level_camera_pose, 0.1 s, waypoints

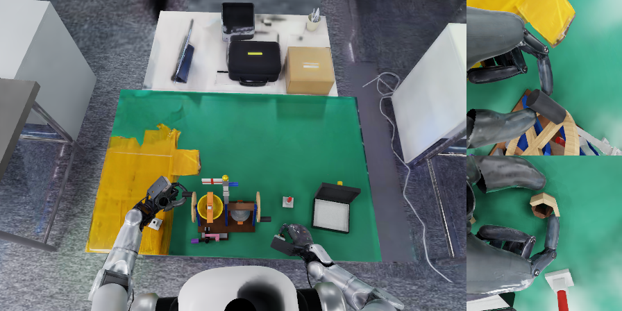R 203 1320 235, -53 84 8, 5 -7 100, 31, tips 71 132 67, 40 133 143, 26 99 68, 2 107 71, -20 113 68. L -178 1182 368, 98 20 -2, 0 -9 -100, 20, tips 48 -127 83, 7 -127 145, -8 -97 68, -29 -99 69, -49 -98 67. Camera 1326, 1 91 41, 100 -1 0
R551830309447584508505493600031t500500500i500500500m500500500r500500500l500500500 L455795342598520498500491400020t500500500i500500500m500500500r500500500l500500500

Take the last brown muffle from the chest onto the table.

R553826308447584508505494600035i500499500 L455795342598521498500492400000i500501500
